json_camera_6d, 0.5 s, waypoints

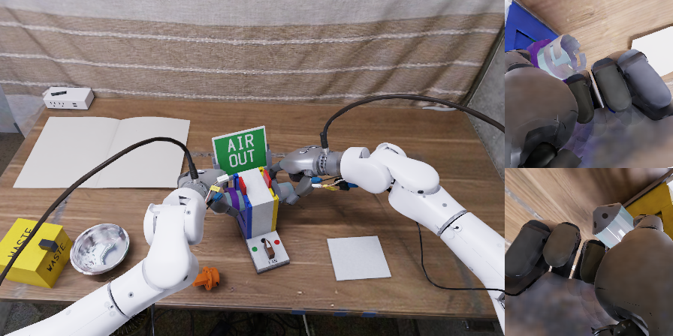R 75 62 912, -35 70 62, 32 71 -63, 45, tips -17 -140 238, -16 -193 238, 4 -138 136, 28 -137 128, 36 -151 114. L -59 80 855, 19 60 78, -36 -69 62, 63, tips -63 133 223, -62 208 224, -24 140 124, -1 144 121, 16 150 113. Camera 824, 1 -66 -75
{"right": {"position": [0.075, 0.062, 0.912], "rotation": [0.881, 0.017, 0.472, 0.322, 0.711, -0.626], "gripper": 0.045, "thumb": [-0.017, -0.140, 0.238], "index": [-0.016, -0.193, 0.238], "middle": [0.004, -0.138, 0.136], "ring": [0.028, -0.137, 0.128], "little": [0.036, -0.151, 0.114]}, "left": {"position": [-0.059, 0.080, 0.855], "rotation": [-0.914, 0.399, -0.079, -0.357, -0.695, 0.624], "gripper": 0.063, "thumb": [-0.063, 0.133, 0.223], "index": [-0.062, 0.208, 0.224], "middle": [-0.024, 0.140, 0.124], "ring": [-0.001, 0.144, 0.121], "little": [0.016, 0.150, 0.113]}}

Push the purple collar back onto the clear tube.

{"right": {"position": [0.075, 0.062, 0.911], "rotation": [0.881, 0.017, 0.473, 0.323, 0.710, -0.626], "gripper": 0.000, "thumb": [-0.017, -0.139, 0.238], "index": [-0.016, -0.193, 0.238], "middle": [0.004, -0.138, 0.136], "ring": [0.028, -0.137, 0.128], "little": [0.036, -0.151, 0.114]}, "left": {"position": [-0.046, 0.078, 0.860], "rotation": [-0.914, 0.399, -0.079, -0.357, -0.696, 0.623], "gripper": 0.025, "thumb": [-0.063, 0.133, 0.223], "index": [-0.062, 0.208, 0.224], "middle": [-0.024, 0.140, 0.124], "ring": [-0.001, 0.144, 0.121], "little": [0.016, 0.150, 0.113]}}
